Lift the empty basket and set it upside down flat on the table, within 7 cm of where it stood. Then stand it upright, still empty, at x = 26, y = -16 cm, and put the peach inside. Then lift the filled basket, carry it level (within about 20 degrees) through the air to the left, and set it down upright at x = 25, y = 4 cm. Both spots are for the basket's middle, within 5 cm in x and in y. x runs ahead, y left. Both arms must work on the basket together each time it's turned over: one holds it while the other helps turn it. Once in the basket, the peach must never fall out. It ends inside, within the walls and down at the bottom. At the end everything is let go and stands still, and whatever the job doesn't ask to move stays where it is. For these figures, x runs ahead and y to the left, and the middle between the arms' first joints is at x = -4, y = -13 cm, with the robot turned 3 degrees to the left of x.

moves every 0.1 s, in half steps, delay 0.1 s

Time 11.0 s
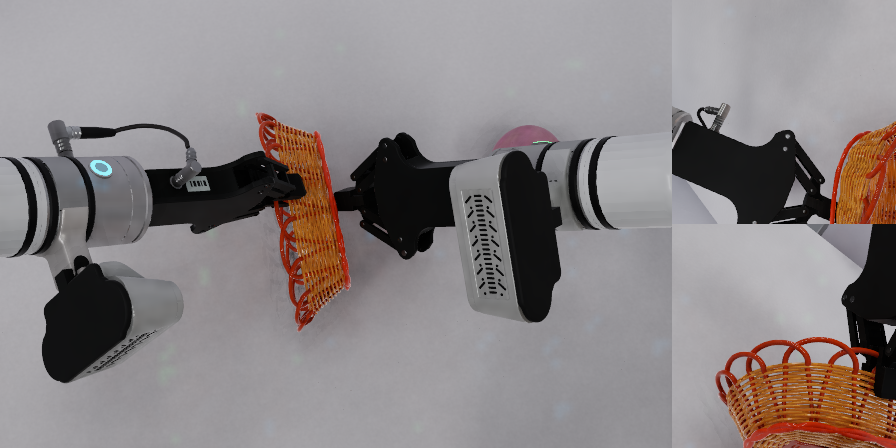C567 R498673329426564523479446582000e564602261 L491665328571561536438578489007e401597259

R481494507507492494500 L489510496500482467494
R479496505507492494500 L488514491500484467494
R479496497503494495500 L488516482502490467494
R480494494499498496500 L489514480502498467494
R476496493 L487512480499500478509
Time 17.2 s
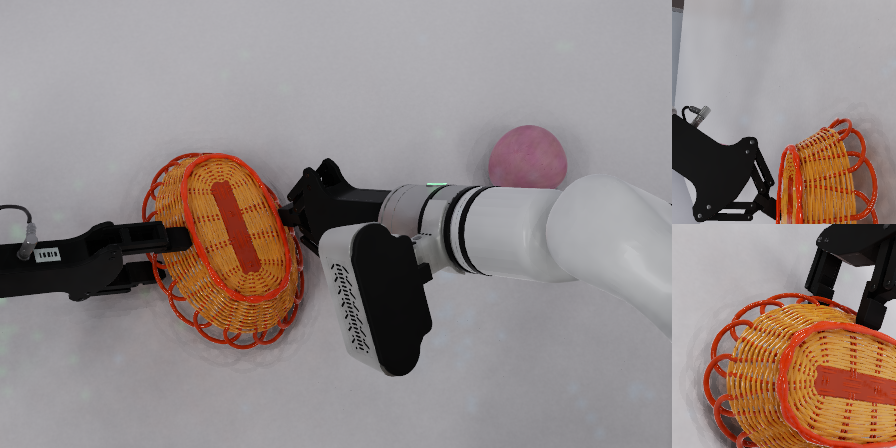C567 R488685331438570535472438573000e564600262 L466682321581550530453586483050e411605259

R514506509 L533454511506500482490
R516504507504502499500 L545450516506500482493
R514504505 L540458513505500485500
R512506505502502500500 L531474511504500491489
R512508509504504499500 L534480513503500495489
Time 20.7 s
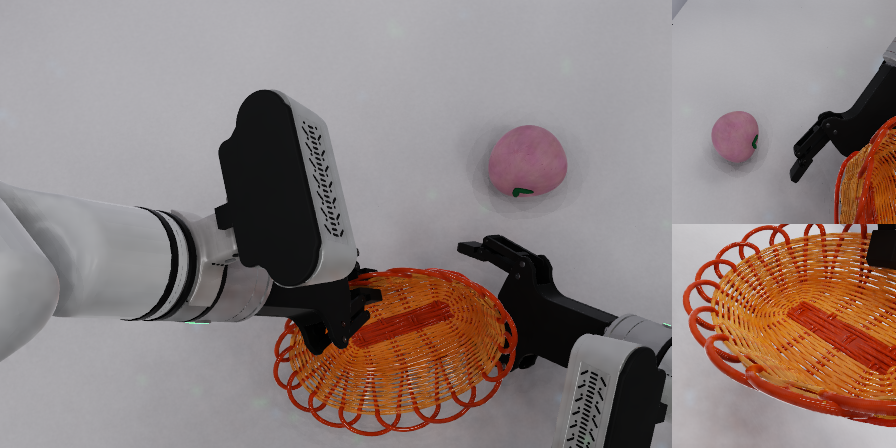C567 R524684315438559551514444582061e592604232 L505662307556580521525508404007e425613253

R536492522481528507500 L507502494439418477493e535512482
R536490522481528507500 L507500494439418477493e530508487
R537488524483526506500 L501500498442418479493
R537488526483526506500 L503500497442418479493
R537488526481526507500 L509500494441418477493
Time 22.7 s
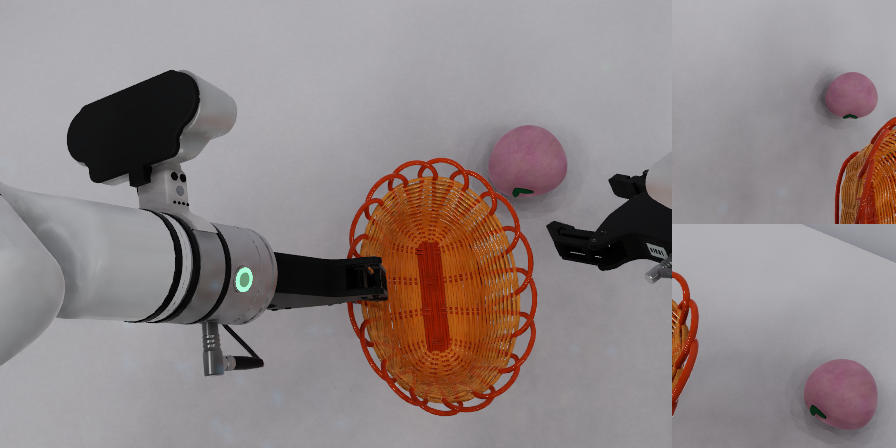C567 R549678330462577551580500560061e602573259 L506662307556580521582443495007e426614252

Le472484521
L493500506
hold
L501500496
L501500498
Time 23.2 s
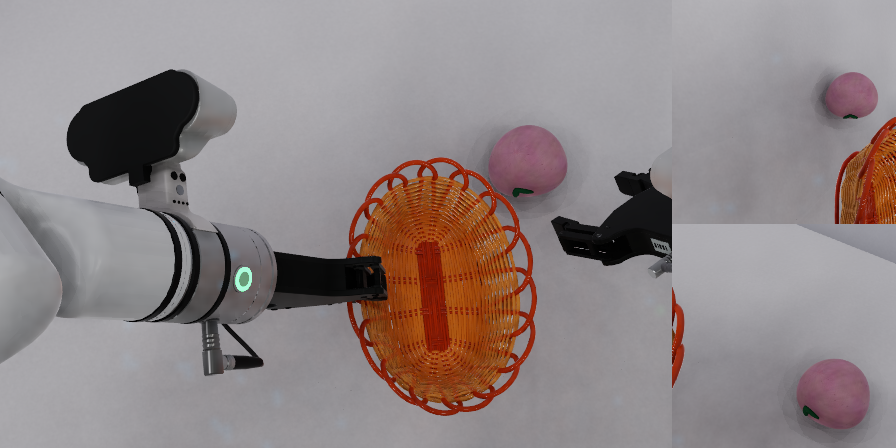C567 R550678330463578551581500559061e601572260 L506662307556580521582443495007e423612255

hold
hold
hold
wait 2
R490502509507490494500 L503528487498498499493
R478504520516478488500 L505556476495494495493
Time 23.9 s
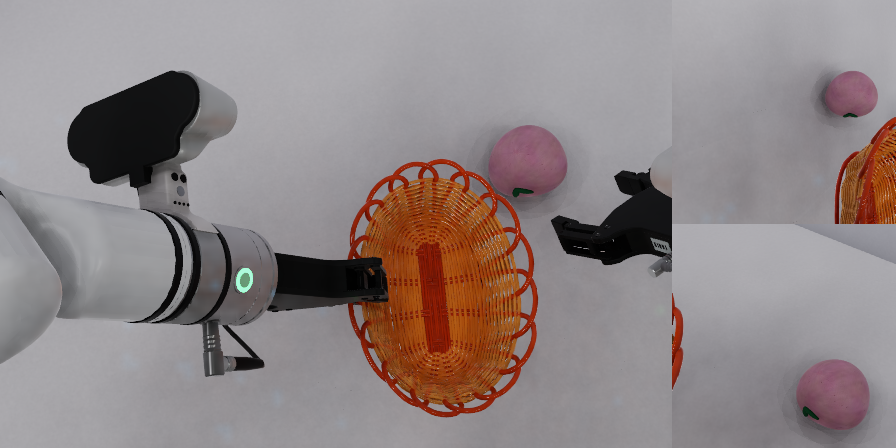C567 R549678330463578551580498560061e601572260 L506663306557580521582443495007e422612254

R477502516512482491500 L501550479495492497493
R478506511513484493500 L502548481495492497493
R476506520518478488500 L505556478495492495493e491504469
R480508511512484491500 L501548479495492497493e486500483
R475506514514480490500 L499546486497494497493
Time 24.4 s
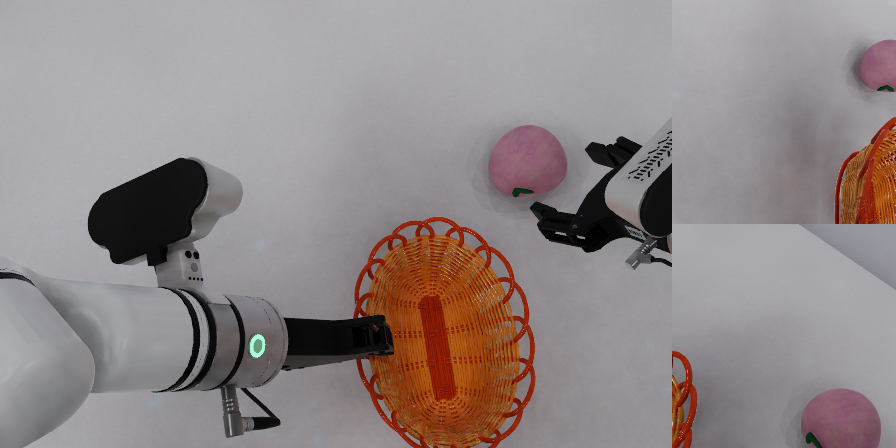C567 R544678335461574555568482571061e598578260 L508677300558579521580440502007e422615246

R473508523519474485500 L500560484497494497493
R468516522517474486500 L498552484495494497493
R466520522518474488500 L503530493
R482532519509486494500 L502522500
R492546508500496498500 L501524498e491494514
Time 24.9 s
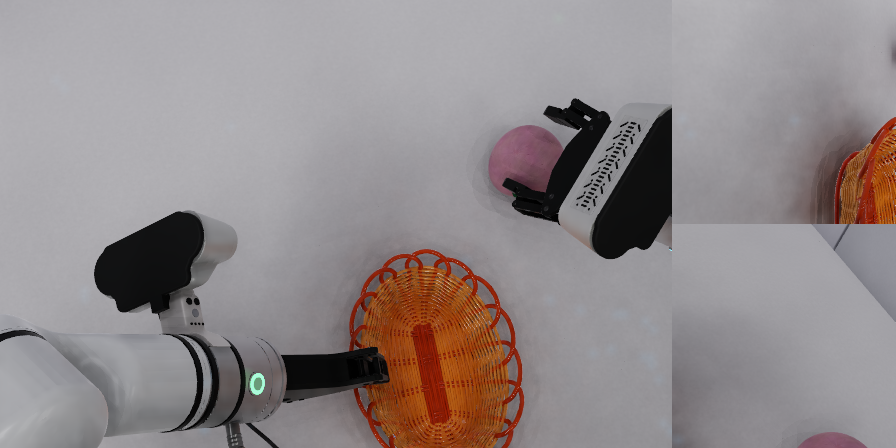C567 R539680343458569559548462579061e594587258 L507688298559578522579439506007e422615242

R492530502498498500477 L502514500500500500514e489494515
R490512494499500502477 L497504505502500501512
R495504495498500500485 L498502500500500500509
R500502498500500500489
R500500500500498500490
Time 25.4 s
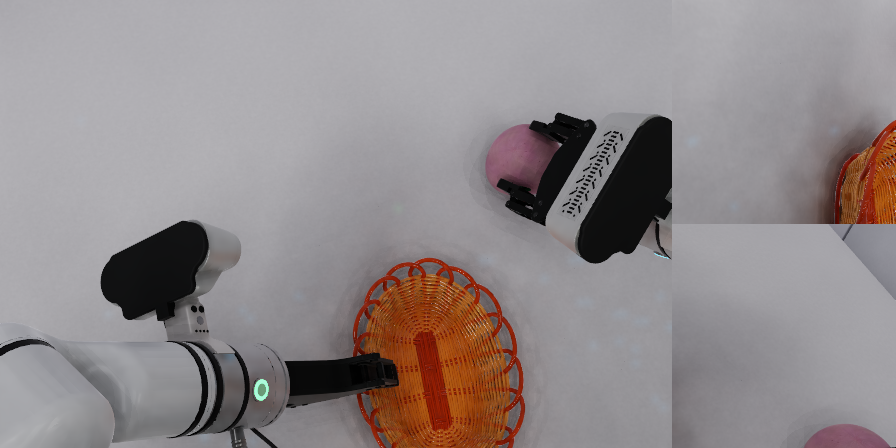C567 R538685344458569558547462579049e589593256 L508690297559578522578438506018e421615243

R501502498500500500490
hold
R497472497
R499448496
R506438509
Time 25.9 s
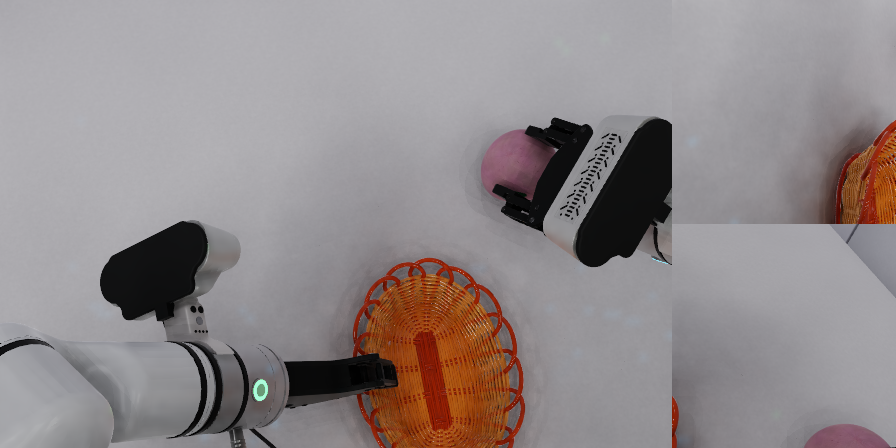C567 R536682342457570557548464580049e591590257 L508690297559578521578438506018e421615244

R515462513
R505472503 Le487492515
R498474492 Le486490518
R497470497 L495498505
R502472501 L498500500
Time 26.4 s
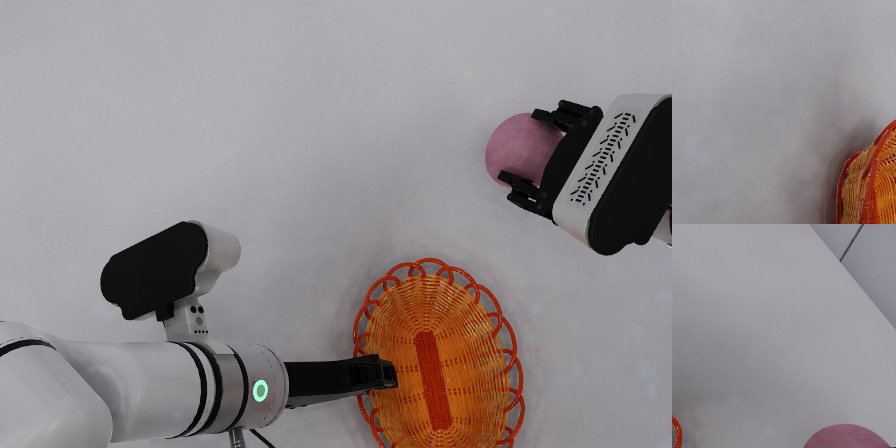C567 R536674341457570558547463580049e596579262 L508690297559578521578438506018e420614245

R502480500
R500482500
R502484500
R500486500 Le490492517
R500486500 Le490492517
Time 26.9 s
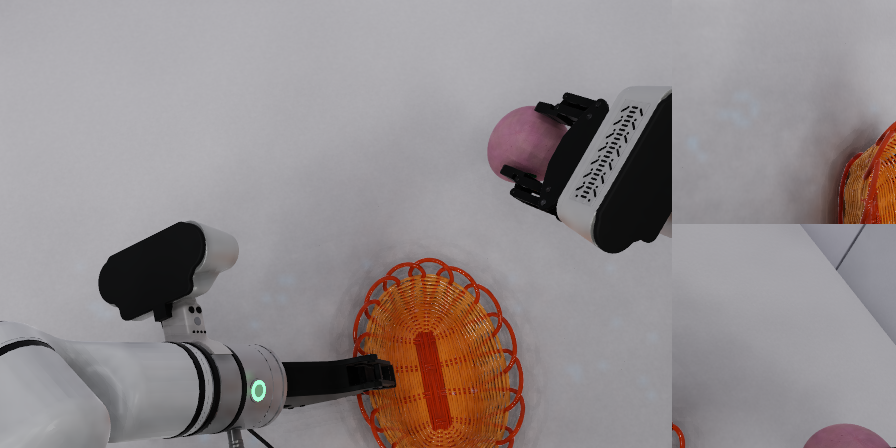C567 R536670340458570558547462580049e597573264 L508691297559578521578438507018e419614246

R500486498 L499500504
R500490502
R503496503
hold
hold
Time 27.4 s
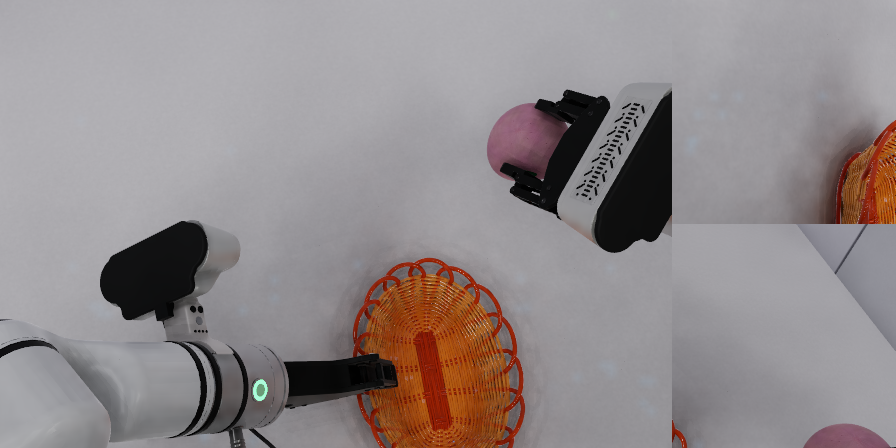C567 R536668339458569558547462580049e597571265 L508690297559578521578438506018e418613247

hold
hold
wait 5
R487500472493498504490
R476502444485496508490
R471502429481494508490
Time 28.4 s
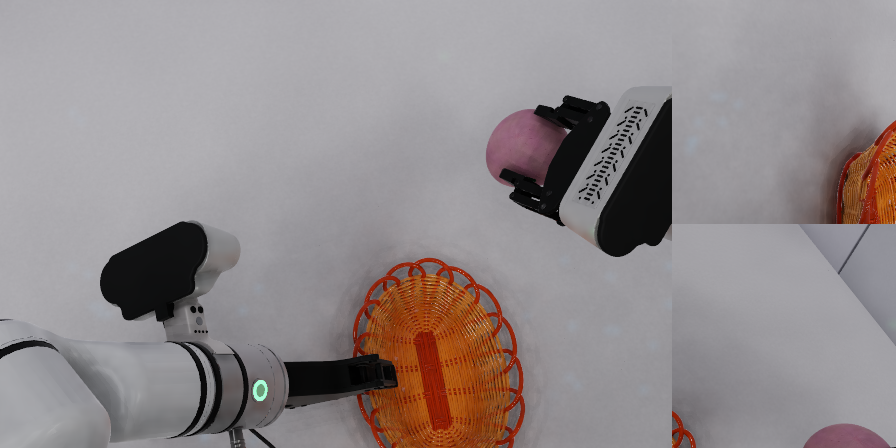C567 R534668336456570556547465581049e598570265 L508690297559578521578438506018e418613247

R484500459489498505490
R485500461491498504490
R476500444487496505490
R471502429483494506490
R482498459489496505490
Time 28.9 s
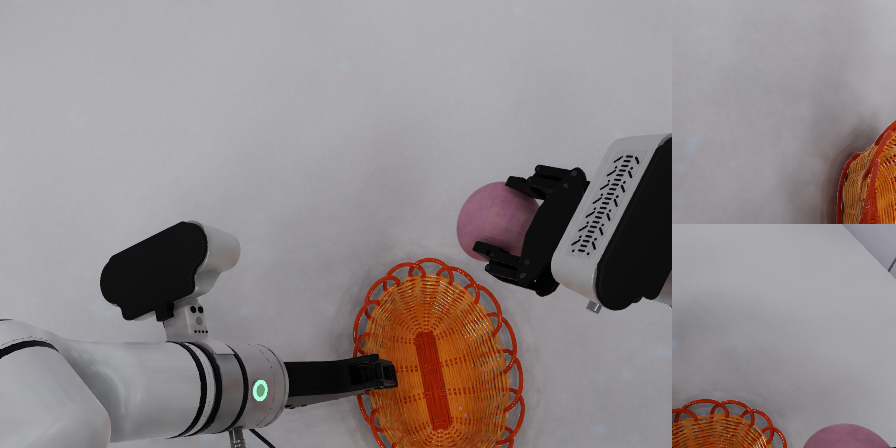C567 R528668321450574545545478587049e599566264 L508690297559578521578438506018e418613247

R482500459489498505490
R476500444485498508490
R469502429483494508490
R484502459489498505490
R484510457489498505490
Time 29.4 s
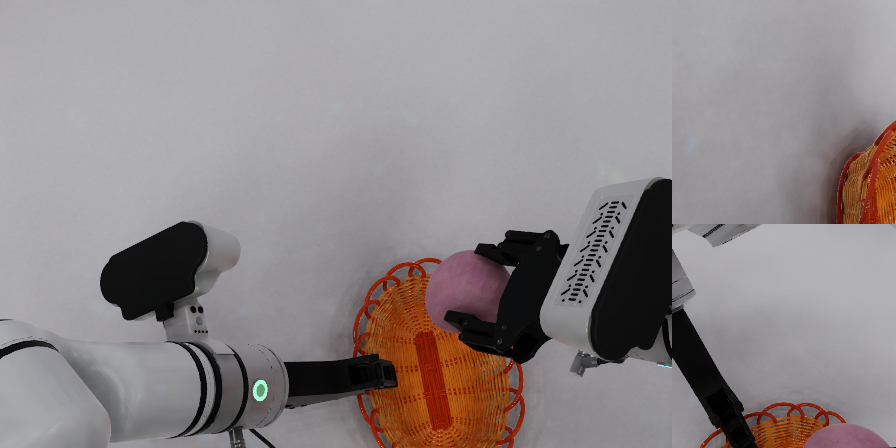C567 R523668309445576535543489590049e600564264 L508690297559578521578438506018e418613247

R478520443485496506490
R473522439485496508490
R483540465493498504490
R492556485
R494540493
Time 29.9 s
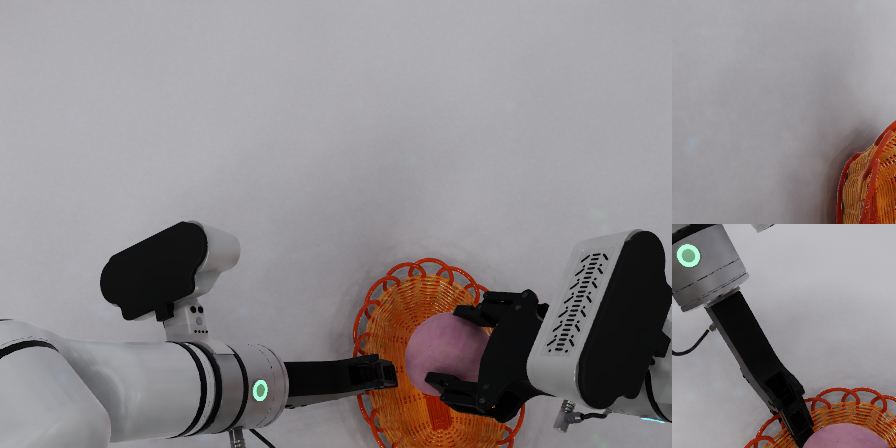C567 R520675299442577527541499591048e600570262 L508691297559578521578438506018e418613247

R491530490
R493532496
R494524493498500500514
R492506494497498503514
R495500495499498502510
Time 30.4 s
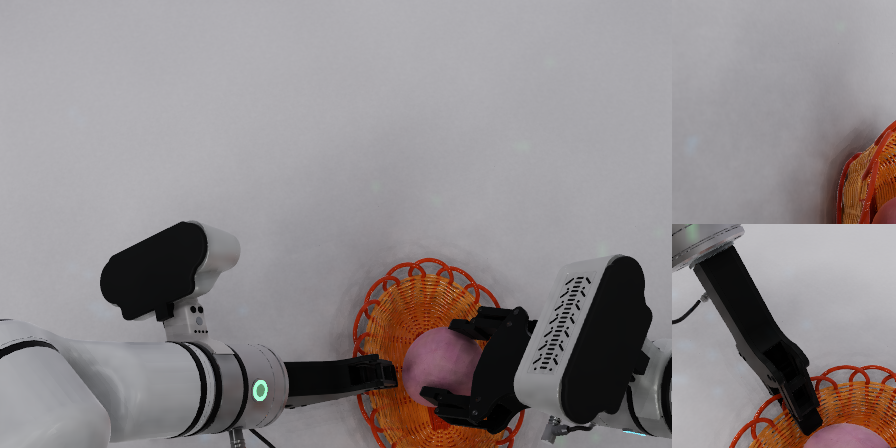C567 R519682299442577527541499591055e599578259 L508691297559578521578438506018e418613247

hold
R497502495
R495500495
R495500497
R498488499
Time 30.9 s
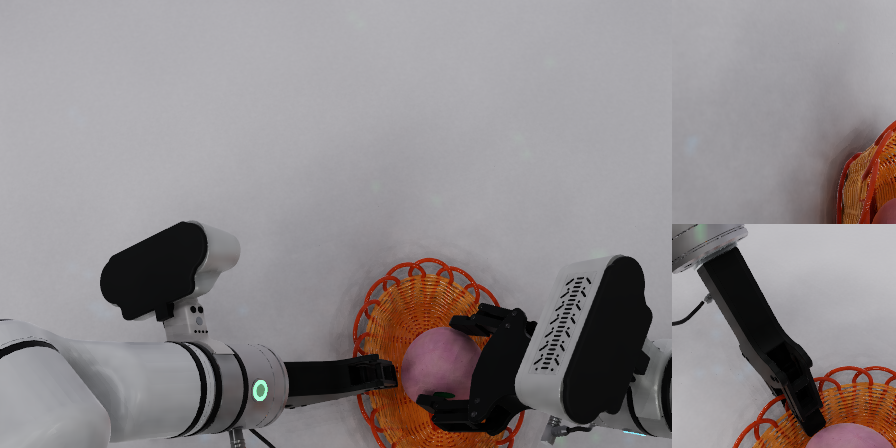C567 R519683298441576526541500591061e599578259 L508691297559578521578438506018e418613247

R500476500
R503462503
R506454507
R506470507
R506492509
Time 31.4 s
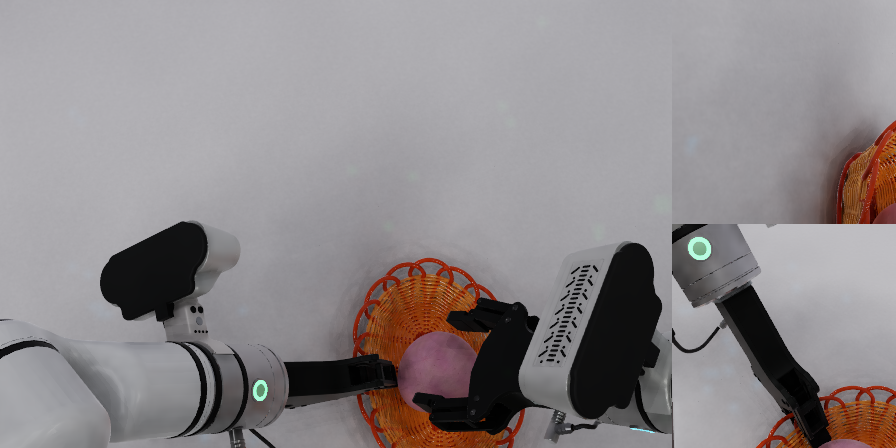C567 R518675297440576526540501592061e600572261 L508691297559578521578438506018e418613247

R505500503
hold
hold
R524484490 L500498500500500500482
R547468481 L500500500500500500482
R546474485 L500500500500500500492
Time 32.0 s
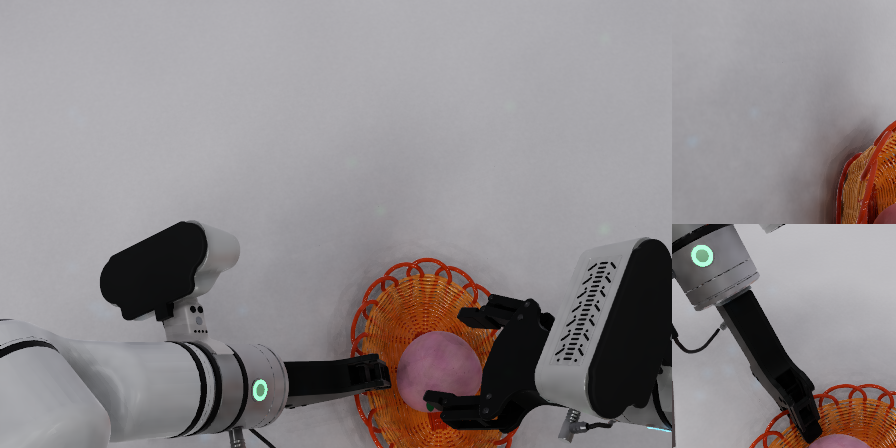C567 R521672296440576526540501592061e603569260 L508690297559578521578438507008e418613247

R544466487 L500500500500500500493
R541452482 L500500500500500500493
R538462489 L500500500500500500493
R539454491 L500468500
R539436485 L498436500
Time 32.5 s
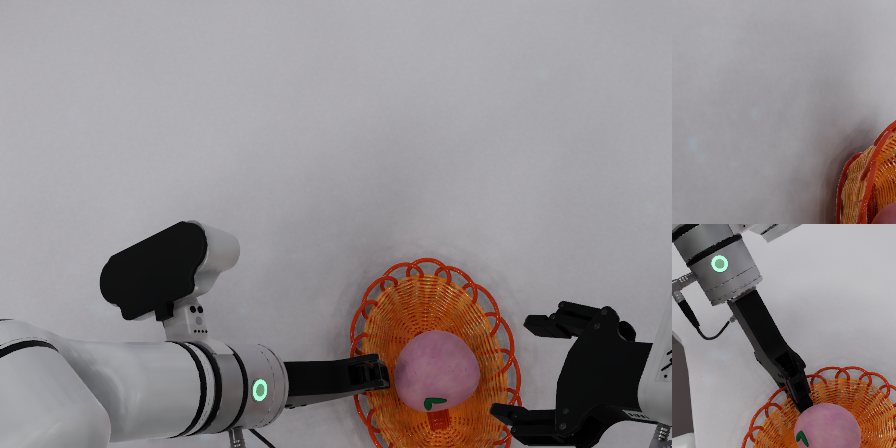C567 R530664293441576526541500591061e610561252 L508690297559578521578438507007e418613247

R529458493 L473438506
R516490500 L444460507
L446480507
L447492509
L436498509
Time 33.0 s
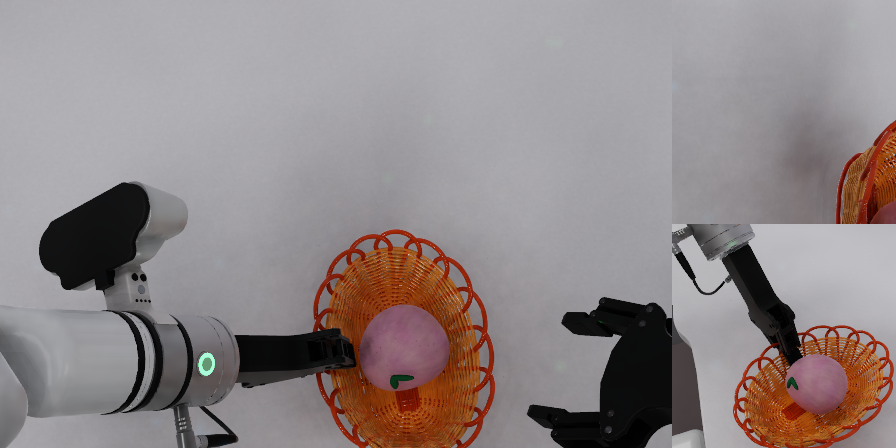C567 R535656291441576526540500591061e613553247 L500678298560578521578438506007e409608248

L425500514
L424502510
Re504508491 L425502512e464474480
Re505510488 L427502511e470478478
R499504496 L428502507
